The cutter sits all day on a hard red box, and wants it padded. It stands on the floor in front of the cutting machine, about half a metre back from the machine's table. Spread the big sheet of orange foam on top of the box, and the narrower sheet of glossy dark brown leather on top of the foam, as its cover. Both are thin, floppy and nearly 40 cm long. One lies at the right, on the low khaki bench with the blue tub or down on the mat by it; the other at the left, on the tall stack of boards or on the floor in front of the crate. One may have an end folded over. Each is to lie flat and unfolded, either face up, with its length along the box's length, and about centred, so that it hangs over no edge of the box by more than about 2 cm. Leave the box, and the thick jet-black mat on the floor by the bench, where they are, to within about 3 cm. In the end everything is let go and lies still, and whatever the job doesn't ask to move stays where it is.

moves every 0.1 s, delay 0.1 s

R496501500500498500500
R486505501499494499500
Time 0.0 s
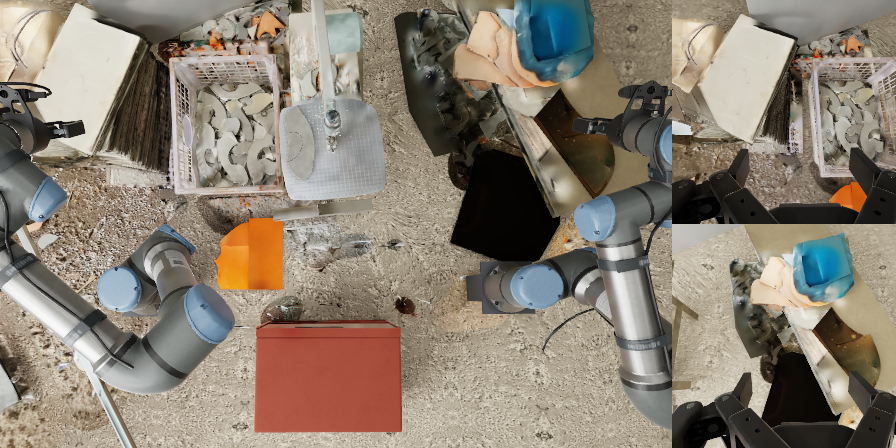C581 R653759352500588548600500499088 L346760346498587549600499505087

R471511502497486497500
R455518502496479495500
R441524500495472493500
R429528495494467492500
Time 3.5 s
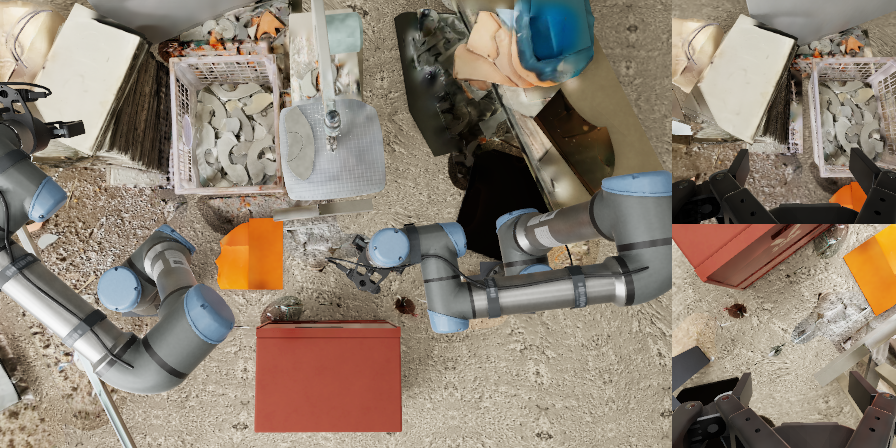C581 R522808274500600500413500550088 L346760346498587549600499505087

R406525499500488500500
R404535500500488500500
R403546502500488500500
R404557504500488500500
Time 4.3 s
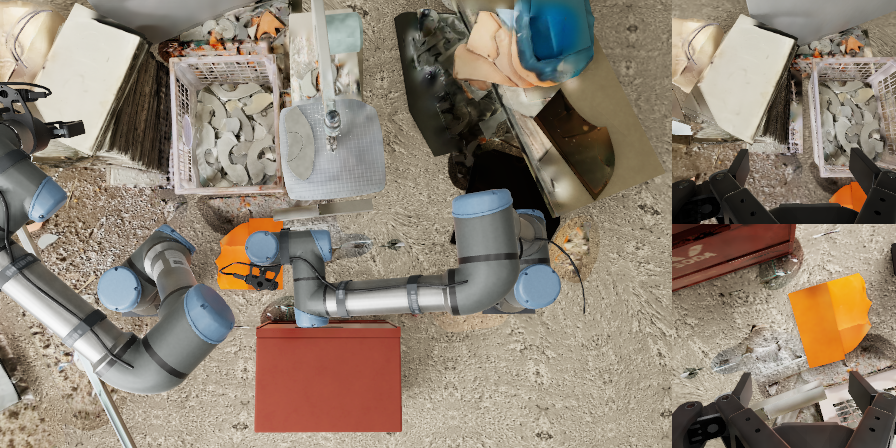C581 R458841276500600500403500523088 L346760346498587549600499505087

R439591513500488500500
R449591513500489500500
R458589513500490500500
R467584513500491500500
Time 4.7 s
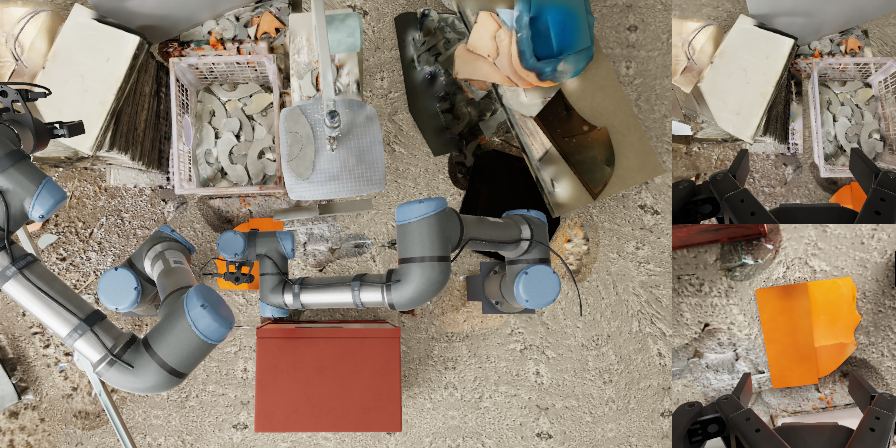C581 R437873281500600500400500509088 L346760346498587549600499505087

R475577513500492500500
R483567511500493500500
R489555509500495500500
R493542507500496500500
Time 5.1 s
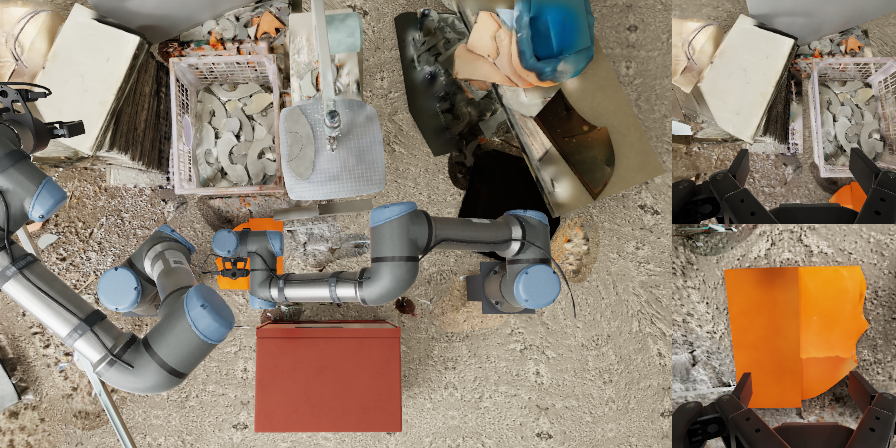C581 R427902286500600500400500498088 L346760346498587549600499505087

R496526505
R498512503
R500504501
R500502501
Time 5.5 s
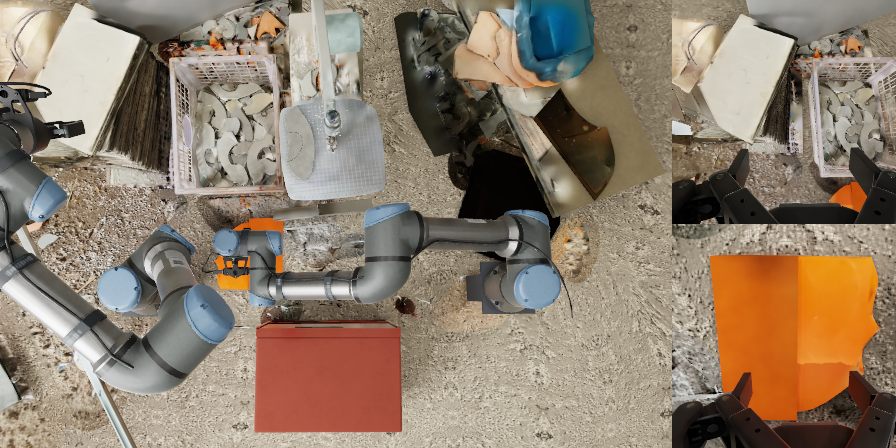C581 R426908287500600500400500496088 L346760346498587549600499505087

R501502501
R501502501
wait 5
R500507500500500500484
R500512499500500500484
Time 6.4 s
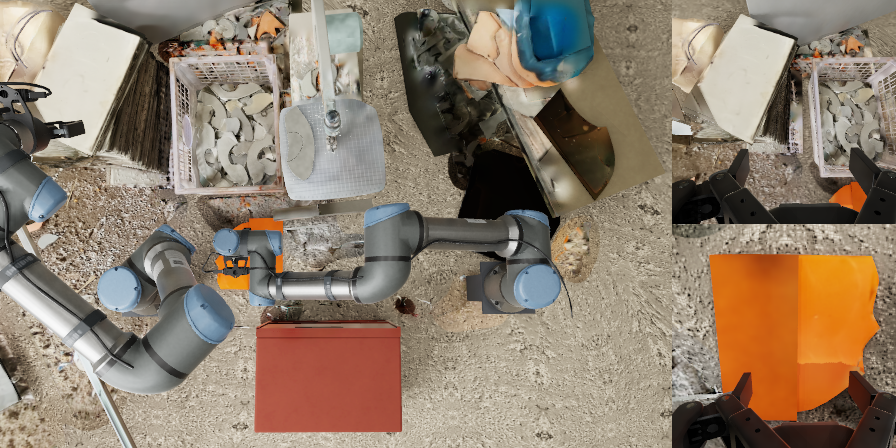C581 R426909287500600500400500496087 L346760346498587549600499505087

R500517499500500500484
R499515498
R499516498
R499515498
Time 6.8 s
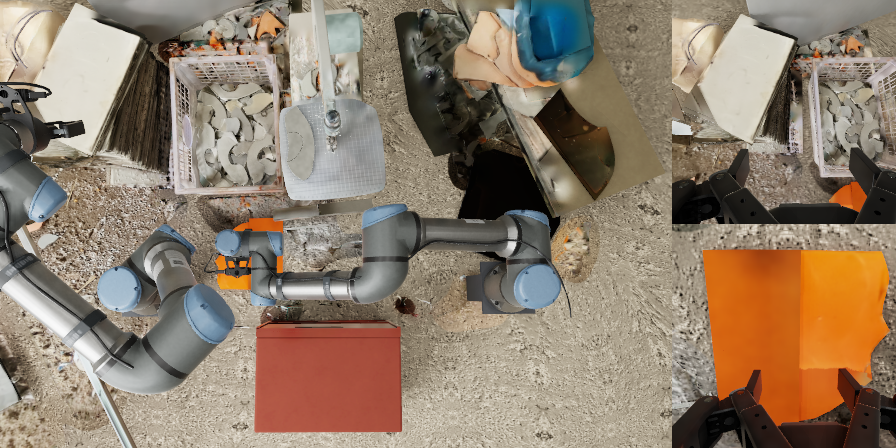C581 R427915287500600500400500496072 L346760346498587549600499505087

R499516498
R499516498
R499510498
R499510498500500500490
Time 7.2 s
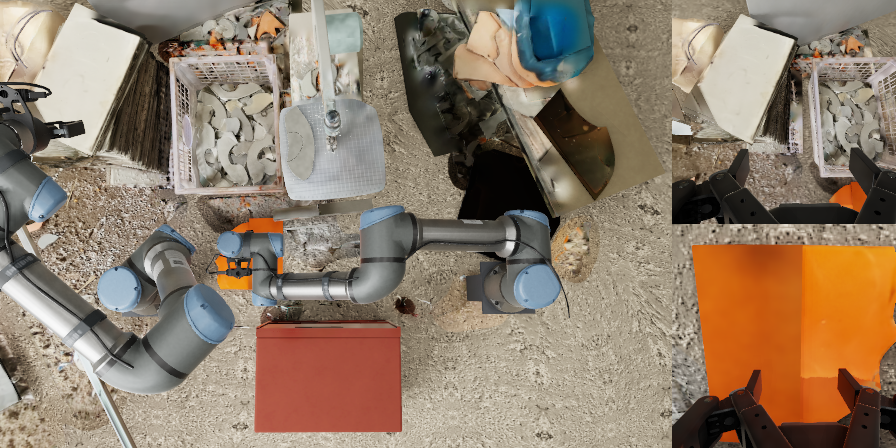C581 R427921286500600500400500496072 L346760346498587549600499505087

R499511498500500500490
R499515498500500500490
R500514498
R499513498
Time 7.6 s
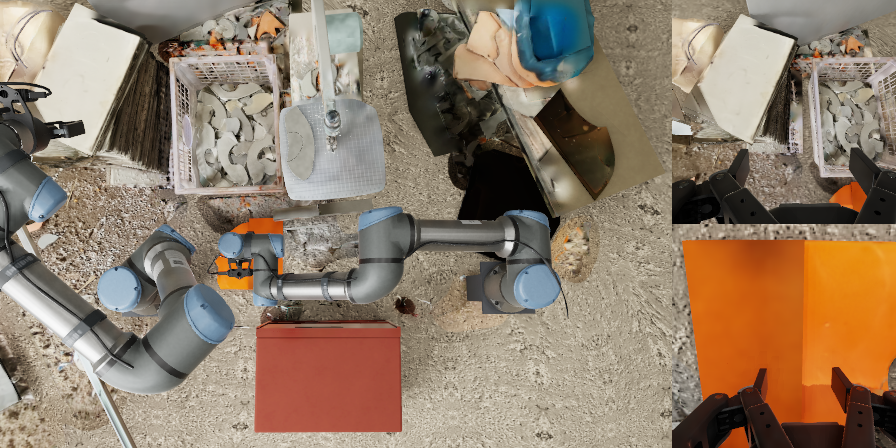C581 R427925286500600500400500496062 L346760346498587549600499505087

R499512498
R499510498
R499507498
R499506498
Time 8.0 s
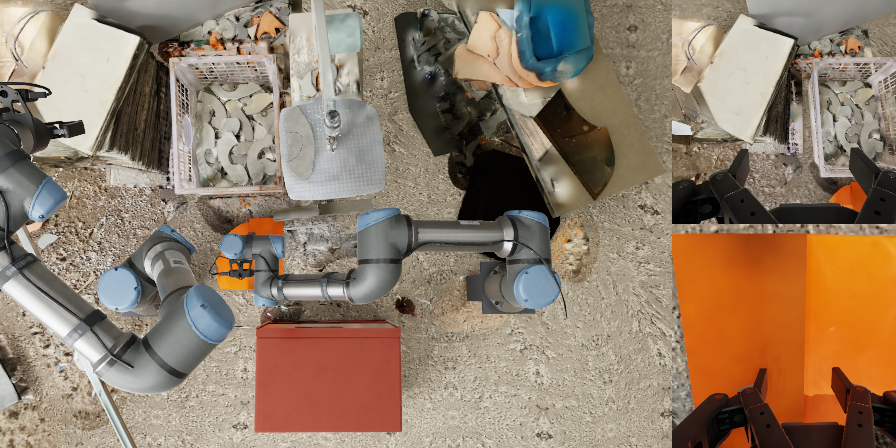C581 R427930286500600500400500496062 L346760346498587549600499505087

R499507499
R500506499
R499502499500499500460
R499499499500499500460
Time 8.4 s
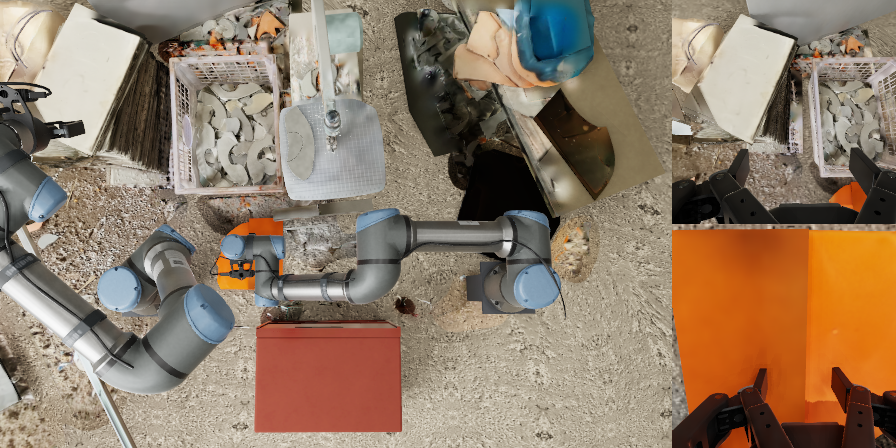C581 R427932286500600500400500496061 L346760346498587549600499505087

R499499499500500500460
R500500499500500500460
R500500499500500500470
R500500499500500500479
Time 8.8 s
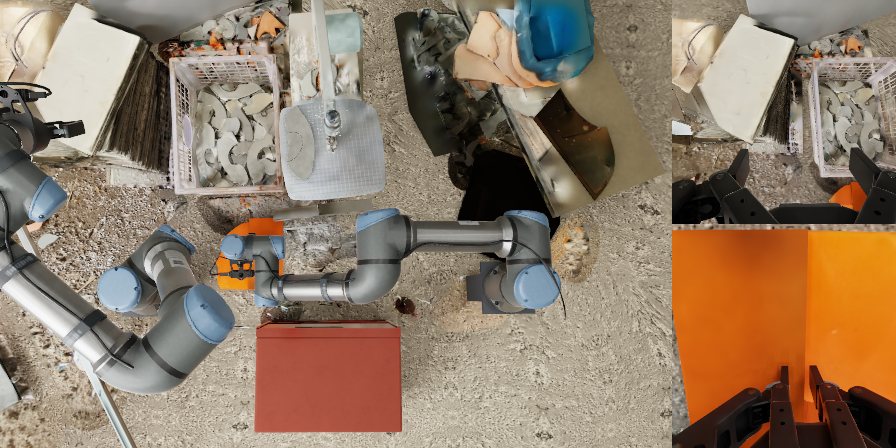C581 R426931286500600500400500496016 L346760346498587549600499505087

R500500500500500500490
R500500500500500500491
R500500500500500500491
hold
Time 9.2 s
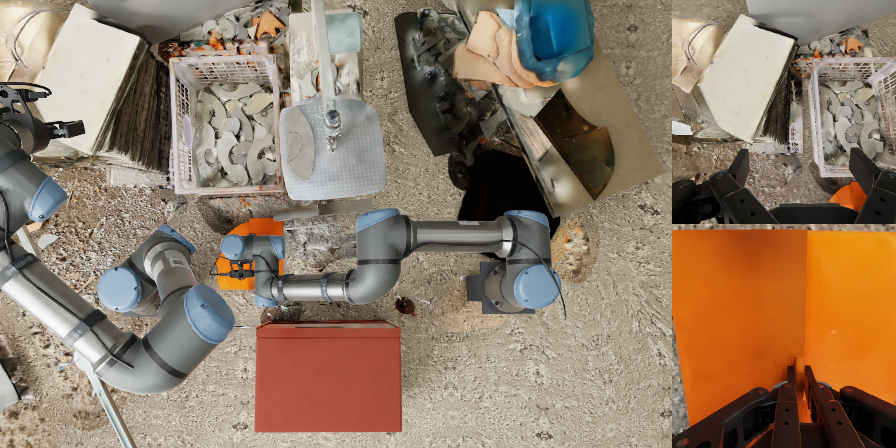C581 R426931286500600500400500496010 L346760346498587549600499505087

hold
hold
hold
R501494500
R501488500
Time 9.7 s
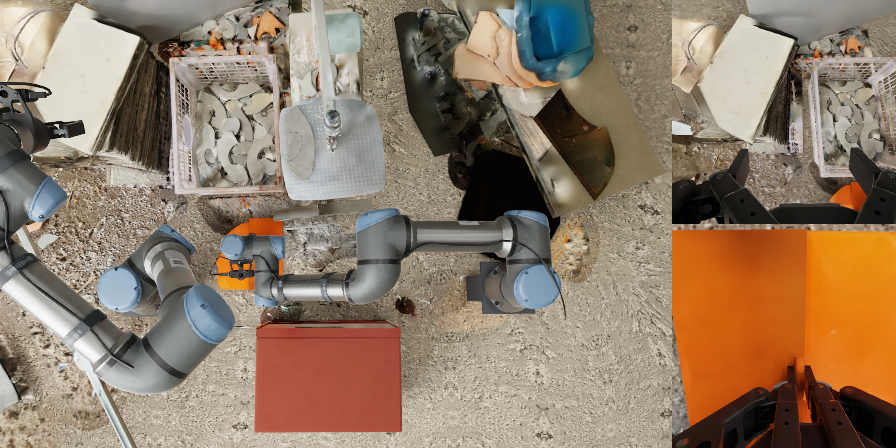C581 R426931286500600500400500496010 L346760346498587549600499505087

R502483500
R500480500
R500484500
R498490500
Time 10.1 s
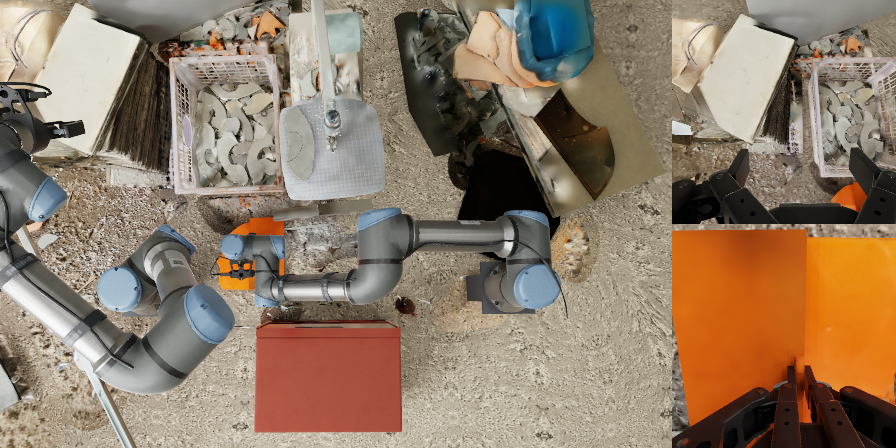C581 R428926285501600500400501496010 L346760346498587549600499505087

R498495500
R498497500
R499497500
R498497500
R498497500
R498497500
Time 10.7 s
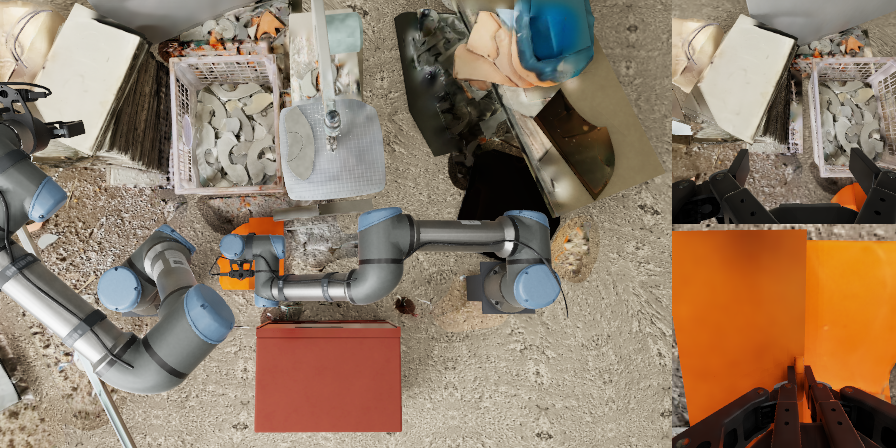C581 R427926285501600500400501496010 L346760346498587549600499505087

hold
hold
hold
hold
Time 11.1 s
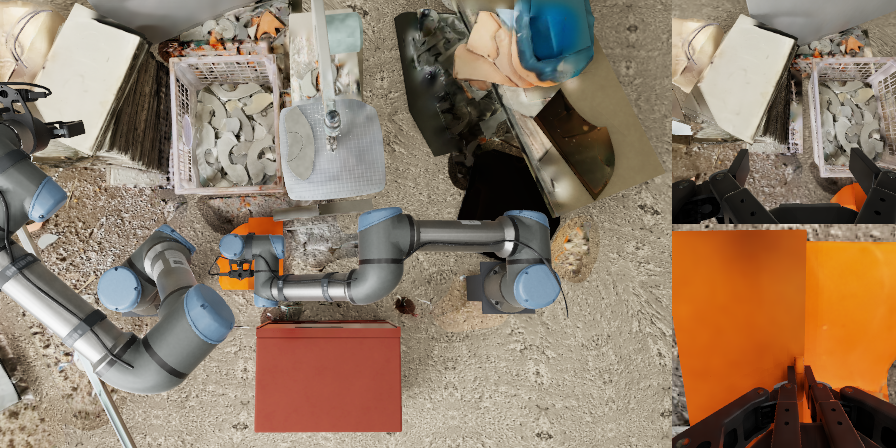C581 R427925285500600500400500496010 L346760346498587549600499505087

hold
R499494500
R497476497500500503491
R495451494500500507491
R495427491500500511491
R498410489500500513491
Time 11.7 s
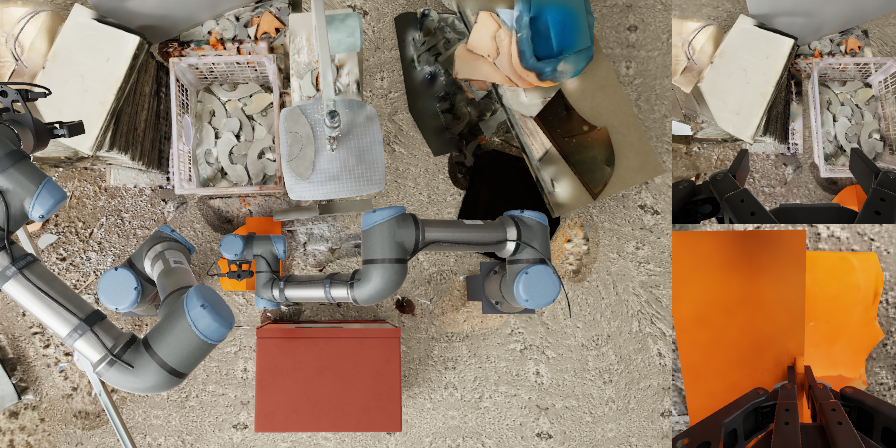C581 R426911284493600500400493496010 L346760346498587549600499505087

R505399488500500514491
R514397487500500514491
R521400489500500514491
R526409490500501514491
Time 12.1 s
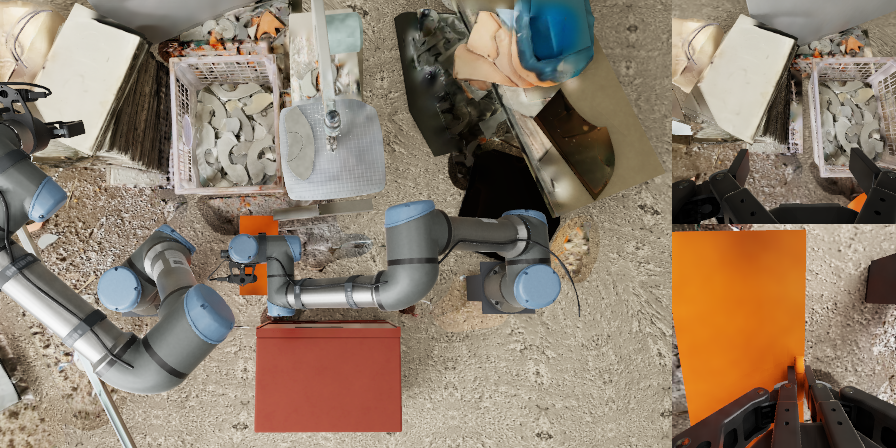C581 R430874279476597500403476496010 L346760346498587549600499505087

R528423492500501512491
R525442494499500510491
R517465497499500506491
R507485499
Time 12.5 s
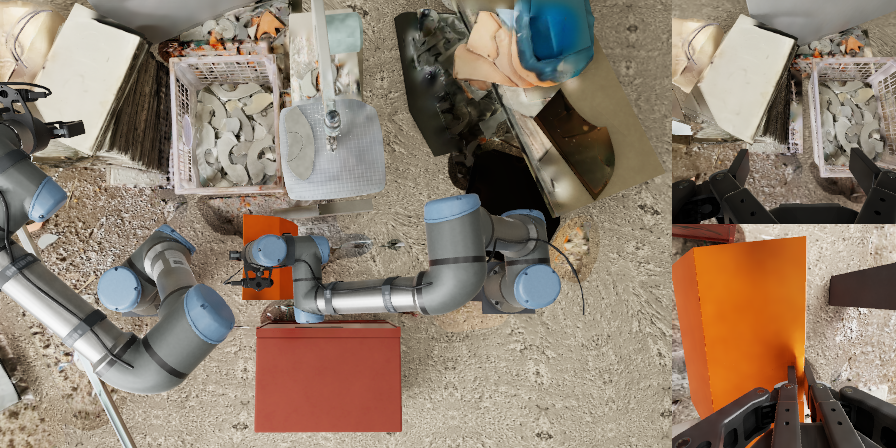C581 R438850277463593500407463497009 L346760346498587549600499505087

R502497500
hold
hold
hold
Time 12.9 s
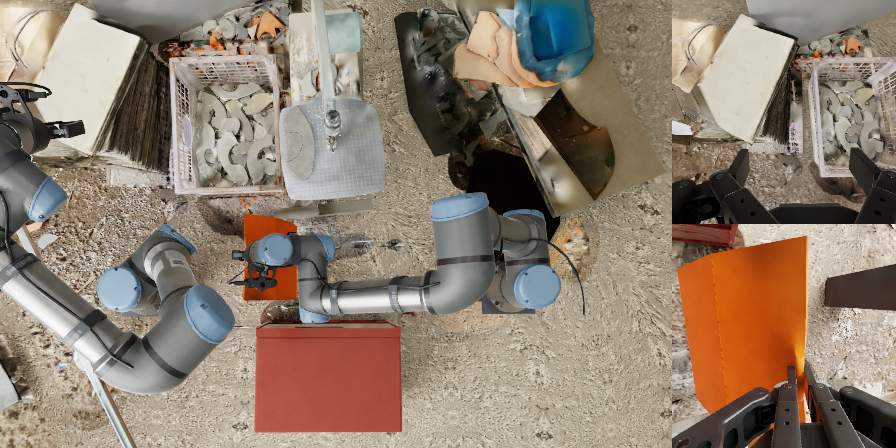C581 R439849277463593500407463497009 L346760346498587549600499505087

hold
R499495500
R500489500
R500483500
R500482500
R499483500
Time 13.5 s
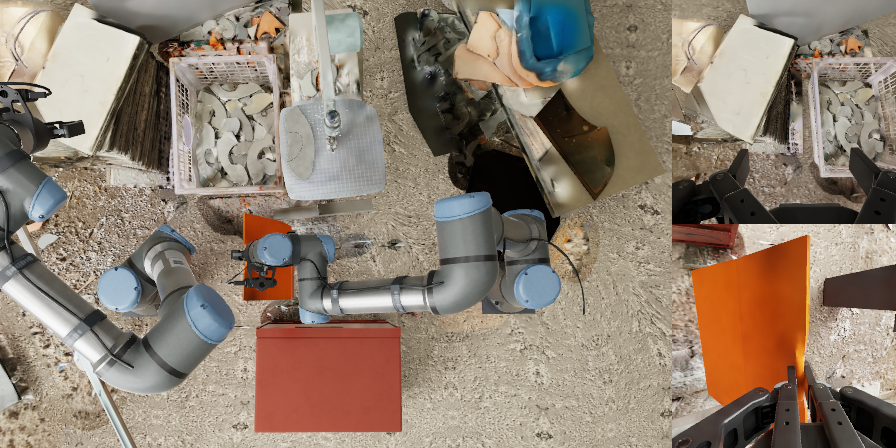C581 R439846277463593500407463497009 L346760346498587549600499505087

R499484500
R499483500
R499482500
R499482500
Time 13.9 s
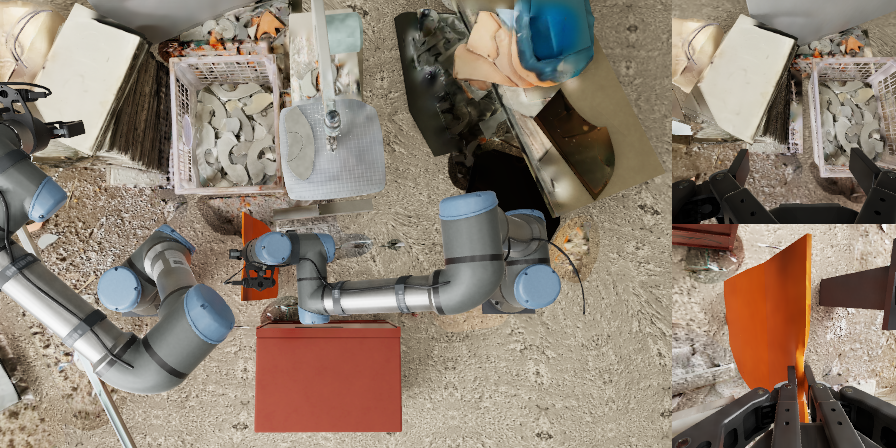C581 R439840277463593500407463497009 L346760346498587549600499505087

R499483500
R500489500
R500495500
hold
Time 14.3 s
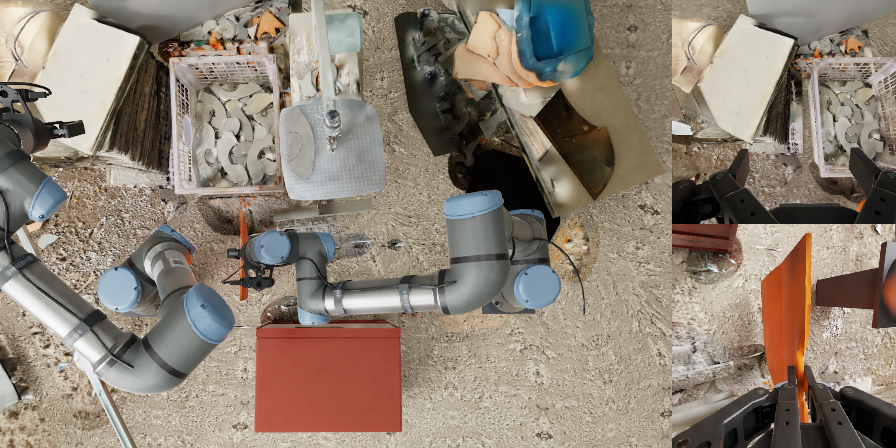C581 R439835277463593500407463497009 L346760346498587549600499505087

hold
hold
hold
hold
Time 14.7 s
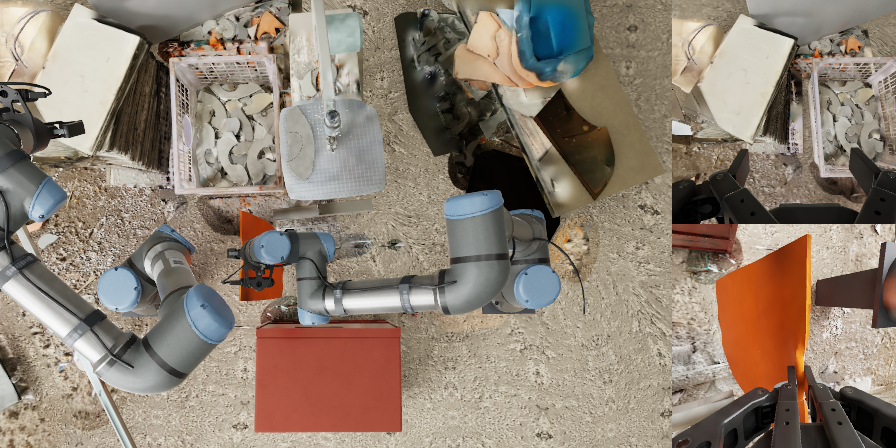C581 R439835277463593500407463497009 L346760346498587549600499505087

R503493499500499500491
R512474495501495500491
R527448490501490499491
R544423485500486499491
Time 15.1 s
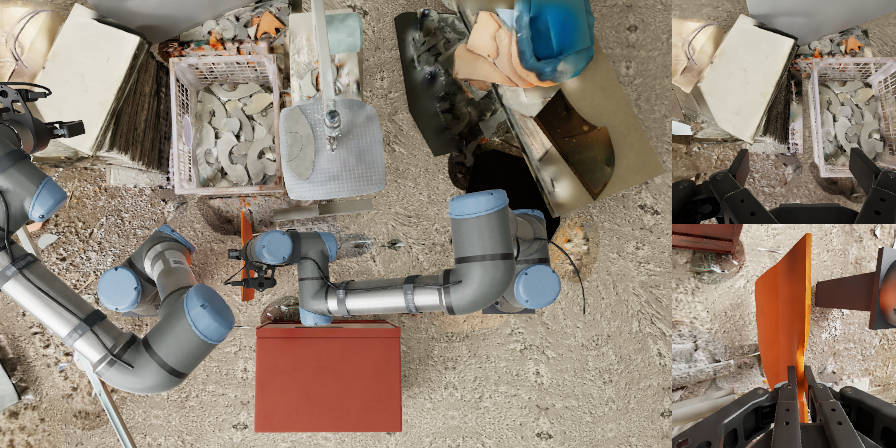C581 R442830276463593499407463494009 L346760346498587549600499505087

R560407482500483499491
R576400481500480499491
R589401482500478500491
R598407484499478500491
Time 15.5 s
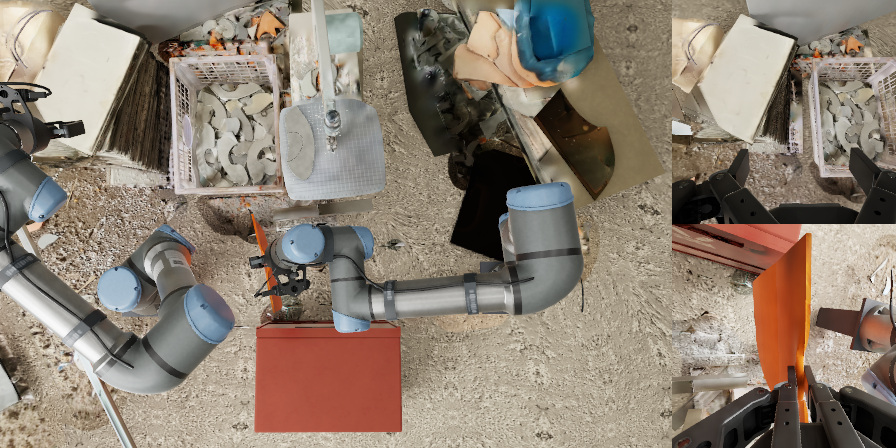C581 R468792268466593490412464470009 L346760346498587549600499505087

R601418486500479501491
R598432488500481500491
R588449491500483501491
R570464494499487500491
